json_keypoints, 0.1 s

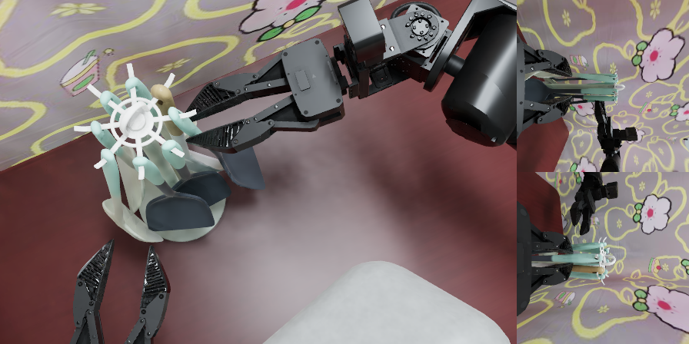R 382 -2 341, 12 98 -18, 99 -12 -1, 19. L 293 117 301, 84 -55 0, -55 -84 0, 40. Camera 175 15 1017, 19 -9 -98, -42 -91 0
{"right": {"points": [368.3, -119.5, 361.8, 363.1, 0.1, 340.9, 401.3, -4.5, 340.6]}, "left": {"points": [192.2, 182.9, 300.6, 276.4, 92.4, 300.7, 309.1, 142.4, 300.7]}}

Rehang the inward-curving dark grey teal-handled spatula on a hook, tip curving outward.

{"right": {"points": [396.8, -120.5, 359.8, 384.5, -2.2, 340.6, 404.5, -1.9, 340.6]}, "left": {"points": [192.2, 182.9, 300.5, 276.0, 91.8, 300.6, 309.4, 143.0, 300.6]}}
